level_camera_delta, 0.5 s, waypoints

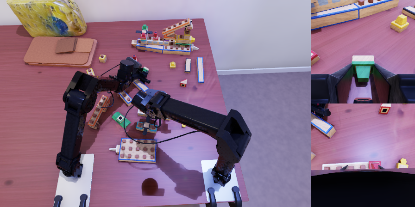R 20 756 377, 14 86 49, 97 -3 -23, 60. L -62 832 646, 54 50 68, 79 -1 -62, 31. Camera 851, 0 88 47, 100 0 0

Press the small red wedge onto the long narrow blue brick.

R572505593499499502501 L504459475479483492469
